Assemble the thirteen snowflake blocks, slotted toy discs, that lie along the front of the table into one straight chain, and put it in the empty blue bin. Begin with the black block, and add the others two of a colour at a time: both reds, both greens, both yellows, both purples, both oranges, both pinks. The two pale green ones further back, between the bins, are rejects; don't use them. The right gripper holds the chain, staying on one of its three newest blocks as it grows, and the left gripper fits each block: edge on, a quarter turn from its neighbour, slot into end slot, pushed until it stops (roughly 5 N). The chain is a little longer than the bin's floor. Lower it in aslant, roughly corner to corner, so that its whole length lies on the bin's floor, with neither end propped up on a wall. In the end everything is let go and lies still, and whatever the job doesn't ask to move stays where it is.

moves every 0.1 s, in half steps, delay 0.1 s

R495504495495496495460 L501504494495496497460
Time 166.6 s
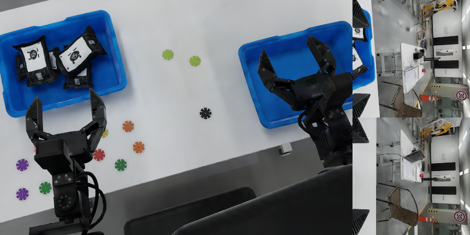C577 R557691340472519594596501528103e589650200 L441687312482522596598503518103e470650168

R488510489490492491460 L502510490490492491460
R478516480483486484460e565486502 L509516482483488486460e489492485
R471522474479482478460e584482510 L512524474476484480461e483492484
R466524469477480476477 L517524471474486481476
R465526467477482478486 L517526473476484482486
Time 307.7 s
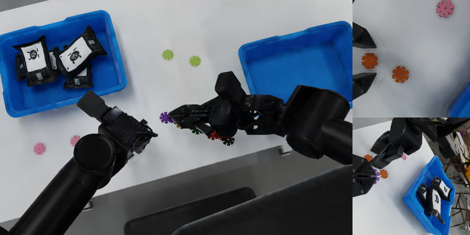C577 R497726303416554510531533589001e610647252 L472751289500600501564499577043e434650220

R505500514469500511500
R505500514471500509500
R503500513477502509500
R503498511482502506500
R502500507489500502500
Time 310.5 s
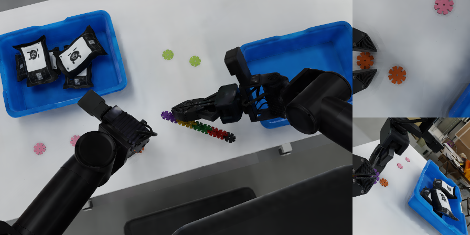C577 R498726306412548497528557578001e605649256 L472753290500600500564500577031e434650221

L504500499500500500486
L503480503
L501460506
L500452516515494491490
L499456520527488484490
L495466513529486484490
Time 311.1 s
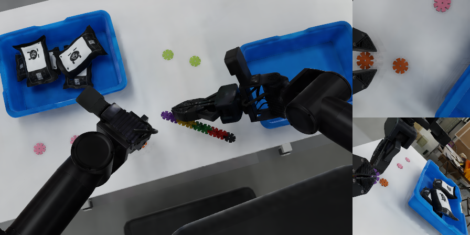C577 R498726306412548497528557578001e605649256 L474744294507599512560486579030e431649216

L497468514529486484490
L500470518531486483490
L499472520531486483490
L502476519529488482490
L504478519529488484490
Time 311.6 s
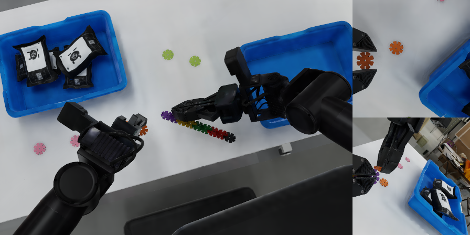C577 R498726306412548497528557578001e605649256 L476736301519590539548457577030e426648204

L503482521529486484490
L510482519529486482490
L508486516529486482490
L511490515527488484490
L505498505515492491490
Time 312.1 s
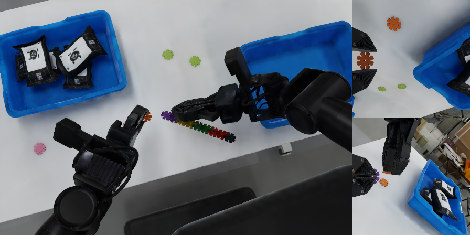C577 R498726306412548497528557578001e605649256 L478731307526571565530430565031e428648195

L505498503515492491490
L508494510521490489490
L508500502517492490490
L511502498508494492490
L508500502505496495490
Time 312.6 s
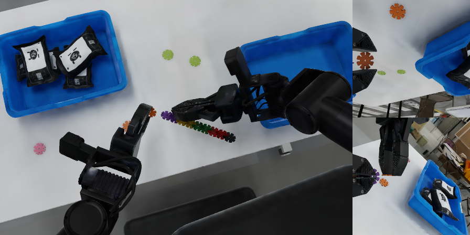C577 R498726306412548497528557578001e605649256 L481730309528560575521420557031e431650192

L512498503505496497490
L508500500
L507500498
hold
hold
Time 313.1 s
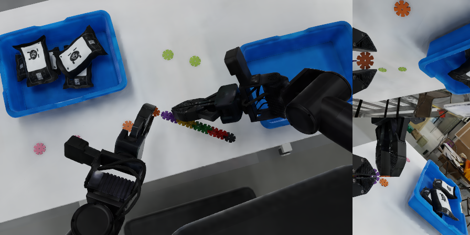C577 R498726306412548497528557578001e605649256 L483729309527558576519419555031e433650191

hold
L498500501502500499490
L497500503
L498502500
L500500500
L506498499
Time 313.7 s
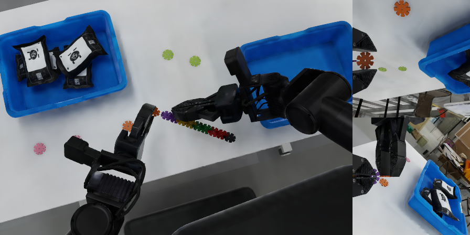C577 R498726306412548497528557578001e605649256 L483729309528558577518418555031e434651191

L511498498
L513498499
L511500498
L509498498
L509500496
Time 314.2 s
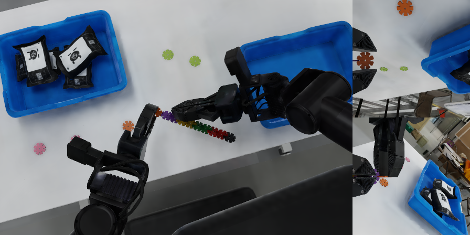C577 R498726306412548497528557578001e605649256 L484729309528558577518418555031e434651191

L509500496
L511500498
L511500498
L515500496
L514500495
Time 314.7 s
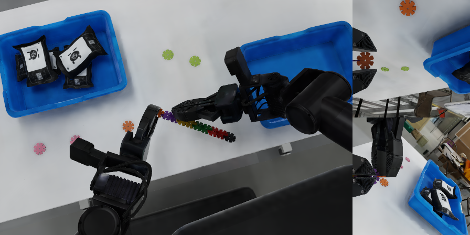C577 R498726306412548497528557578001e605649256 L486729308527558577518418554031e435651190

L513500497
L511500497
L511500497
L511500498
L511500498
L509498498
L507498498
L507498498
L504498499
L504500499
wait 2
L504498499
L504498499
L505498497
L507498498
L507500498
L507500498
L507500498
L507498498
L506498499
L506500499
L507500498
L507498498
R500498500501500502515 L500498500
R500498500501500502515 L496500501
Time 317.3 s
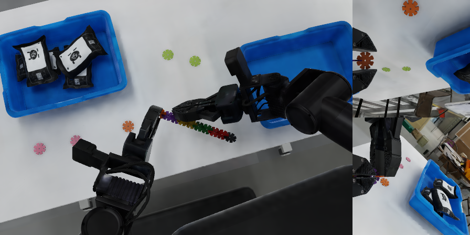C577 R498726306412547497527557578007e605648256 L488729307528557577518418554031e436651190

R502488507500500500512 L494500501
R509482515499500498505 L482500506
R514474518514502495500 L478500507490498506490
R515472514529502491500 L473500508479498509490
R516484492534498488500 L471490520479498511490
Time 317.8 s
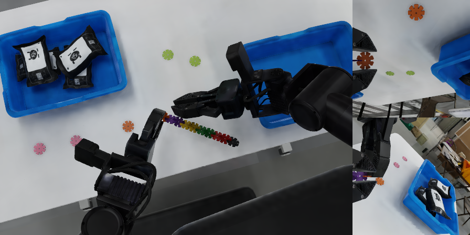C577 R499721308413550502530548583015e609647255 L488731306528565571520424561031e436652192

R517494481534498488500 L470488523478496513490
R513502472534498488500 L479488520476496513490
R507504471532498487500 L491486518477498511490
R505502472532500487500 L498486516477498511490
R506500475534500488500 L496488517477498511490
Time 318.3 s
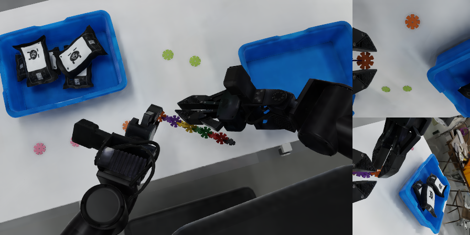C577 R501719306420556520534515593015e616644250 L487731306520583552527444578031e436653199

R507504473532498487500 L502488517477498511490
R506506477532498487500 L503488515475498510490
R500506484527498490500 L505490514480498507490
R494510484520498493500 L503490515486496507490
R492510490518500492500 L502496509486496507490
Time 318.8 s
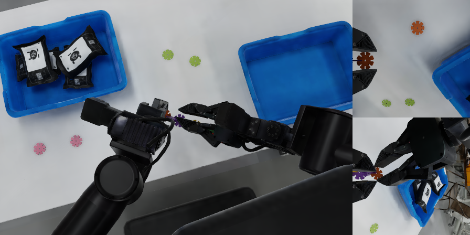C577 R501720303426556536533484593015e618644245 L490730306513594532532465588031e441655211

R492508490514500495500 L502496509490498506490
R494508490514500495500 L496494509490498506490
R498508493516500494500 L492496506488496507490
R498508491509498496500 L493496513493496504490
R502508492 L493496513
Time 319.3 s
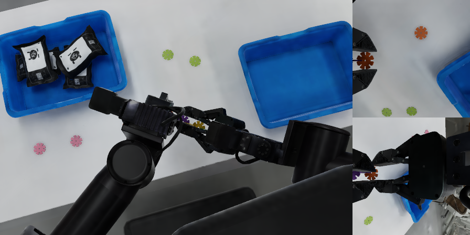C577 R500721301428555542532473591015e617645244 L492729307510597524533474591031e444655216

R502504499 L488500507
R502504499 L487500503
R502504499 L489500503
R502504499 L488500505
L489500503
L491500502
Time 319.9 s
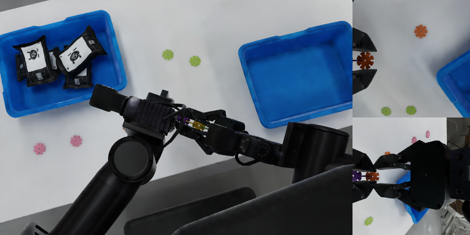C577 R500721301428555542532473591015e617645244 L491729307509597524532474591031e445655217

L496500501
hold
hold
R488506505
R477512511
R474514514
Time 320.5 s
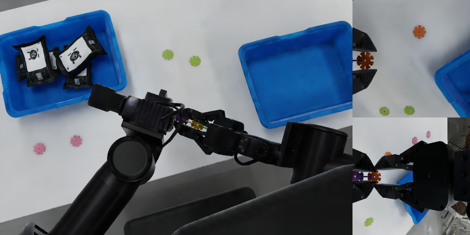C577 R498723302428555542532473591015e615646244 L491729307509597524532474591031e445655217

R482516514
R492512508
R497508505 Le488496505
R500504502500500500485 Le488496505
R500500502500502500485
